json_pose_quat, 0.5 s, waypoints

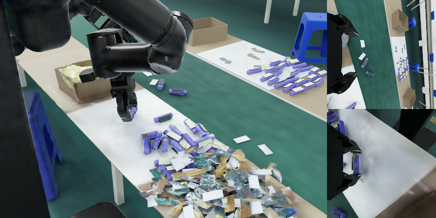R 252 36 25, 13 -14 -98, 73 68 0, 66. L 425 262 151, 66 -17 -73, -24 -97 0, 105. Camera -246 -875 655, 49 71 -51, 82 -57 0
{"right": {"position": [0.252, 0.036, 0.025], "rotation": [0.088, 0.396, 0.913, -0.040], "gripper": 0.066}, "left": {"position": [0.425, 0.262, 0.151], "rotation": [0.047, 0.923, -0.114, 0.363], "gripper": 0.105}}

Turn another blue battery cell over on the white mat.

{"right": {"position": [0.253, 0.036, 0.013], "rotation": [0.121, 0.378, 0.917, -0.047], "gripper": 0.057}, "left": {"position": [0.424, 0.262, 0.150]}}
